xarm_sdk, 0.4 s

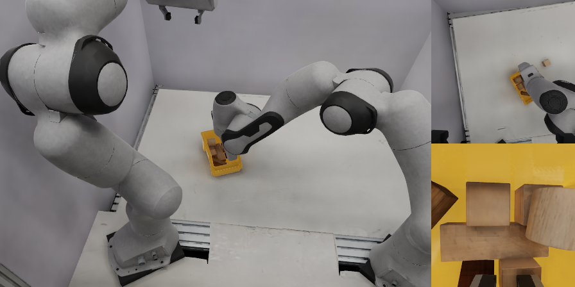R 413 186 43, 14 0 -99, 91 39 13, 14. L 425 319 562, 0 -1 -100, -15 -99 1, 78. Camera -434 123 993, 67 8 -74, 11 -99 0
right.set_servo_cartesian([413.1, 186.2, 43.1, 172.6, 3.1, 112.8])
right.set_gripper_position(154)
left.set_servo_cartesian([425.4, 318.6, 561.6, 179.7, 0.1, -8.6])
left.set_gripper_position(846)

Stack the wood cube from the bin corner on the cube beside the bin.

right.set_servo_cartesian([421.9, 194.4, 52.4, 170.0, 4.0, 111.7])
right.set_gripper_position(165)
